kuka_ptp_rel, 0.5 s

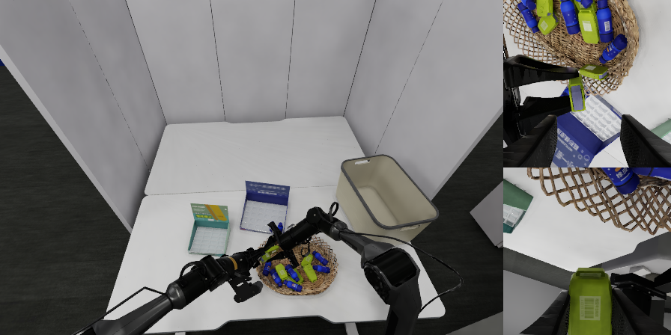R joints 22 110 -73 55 64 53, 291 -6 166, -18 74 -64, -87 -43 -25, 31. L joints -47 77 -52 6 31 109, 248 51 223, 45 -43 -78, -17 82 -55, 49. Camera -90 43 994, 70 -1 -72, -5 -100 -3

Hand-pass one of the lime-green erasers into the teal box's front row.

R: PTP_REL {A1 0.09, A2 1.17, A3 1.64, A4 2.77, A5 -1.05, A6 -3.14}
R: GRIP(0.0)
L: PTP_REL {A1 0.05, A2 0.44, A3 -0.05, A4 0.02, A5 -0.38, A6 0.00}
L: GRIP(48.0)
